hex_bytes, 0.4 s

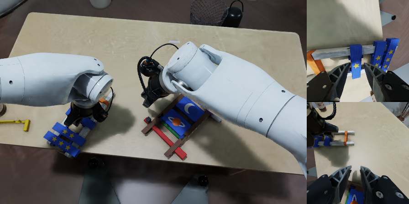R -18 622 316, -44 87 24, 51 2 86, 21. L -246 708 261, -34 94 -7, -49 -24 -84, 33. Camera 745, 0 91 41, 100 0 0

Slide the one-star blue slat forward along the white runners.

800800800800800800B8F80789C80C6BE7F985894E
